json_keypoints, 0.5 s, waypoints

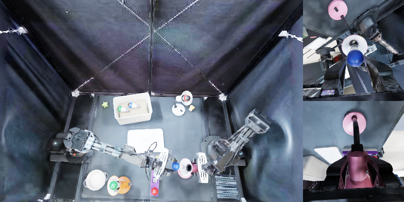R -127 -249 169, 2 38 -92, -100 2 -1, 34. L -129 -148 271, -3 -79 -61, 86 -33 38, 40. Camera -219 6 1230, 44 -1 -90, 2 -100 3
{"right": {"points": [-129.6, -295.0, 279.4, -100.3, -249.6, 169.0, -154.3, -248.7, 168.2]}, "left": {"points": [-125.4, -53.2, 344.9, -103.2, -157.8, 282.7, -154.8, -138.1, 259.9]}}

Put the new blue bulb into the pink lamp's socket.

{"right": {"points": [-128.7, -294.2, 279.6, -116.5, -248.5, 168.9, -136.5, -248.1, 168.6]}, "left": {"points": [-125.1, -69.6, 334.3, -119.9, -168.6, 265.9, -137.5, -162.1, 258.2]}}
